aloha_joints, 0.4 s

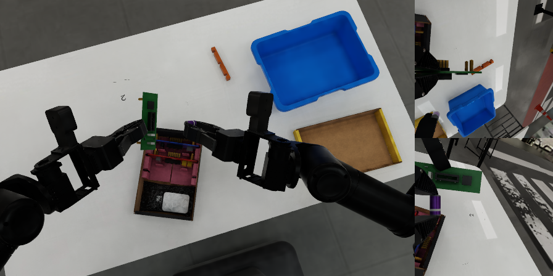R joints -10 -34 38 -122 -93 19 -41, 430 5 216, 63 56 -54, 6 -73 -68, 27. L joints -47 66 -67 -109 103 26 2, 467 120 217, 43 -71 -55, -42 -70 58, 3. Camera 209 37 1024, 23 -7 -97, -29 -96 0
[-0.824, 1.153, -1.164, -1.899, 1.790, 0.445, 0.029, 0.03, -0.174, -0.596, 0.669, -2.131, -1.626, 0.326, -0.711, 0.28]

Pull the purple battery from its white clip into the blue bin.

[-0.819, 1.167, -1.178, -1.913, 1.643, 0.426, -0.072, 0.00, -0.271, -0.811, 0.551, -2.058, -1.654, 0.539, -0.643, 0.13]
